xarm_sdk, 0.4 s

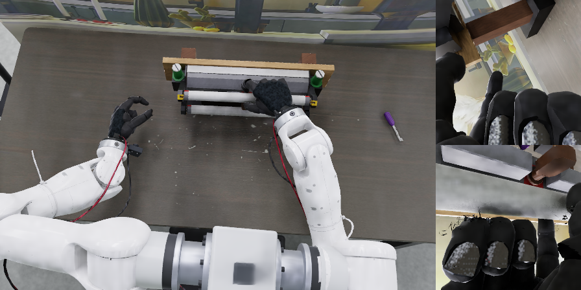R 456 -5 281, 13 71 -69, -96 -9 -27, 21, tips 7 -139 202, 6 -165 193, 2 -128 109, 15 -127 98, 24 -125 89. L 444 276 182, 53 -84 9, 79 45 -42, 34, tips -18 137 193, -9 175 188, -18 123 105, -6 123 92, 0 126 80. Camera -41 48 1253, 34 1 -94, 7 -100 1
right.set_servo_cartesian([456.3, -5.2, 281.0, -158.9, 42.4, -70.2])
right.set_gripper_position(197)
right.move_thumb(6.9, -138.8, 201.7)
right.move_index(6.5, -165.5, 192.8)
right.move_middle(2.3, -128.3, 109.4)
right.move_ring(15.1, -127.2, 97.9)
right.move_little(24.3, -125.1, 89.4)
left.set_servo_cartesian([444.0, 276.0, 182.1, -78.2, 64.5, -137.1])
left.set_gripper_position(316)
left.move_thumb(-17.6, 136.9, 193.2)
left.move_index(-9.0, 174.7, 188.2)
left.move_middle(-18.2, 122.7, 104.9)
left.move_ring(-6.2, 123.0, 92.4)
left.move_little(-0.3, 126.0, 80.1)

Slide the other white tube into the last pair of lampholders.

right.set_servo_cartesian([455.0, -8.1, 278.0, -141.8, 36.5, -59.7])
right.set_gripper_position(0)
right.move_thumb(6.8, -139.0, 201.6)
right.move_index(6.2, -166.0, 193.1)
left.set_servo_cartesian([443.8, 276.0, 181.9, -78.4, 64.5, -137.2])
left.set_gripper_position(344)
left.move_thumb(-17.5, 136.8, 193.2)
left.move_index(-8.9, 174.4, 188.0)
left.move_ring(-6.0, 123.0, 92.6)
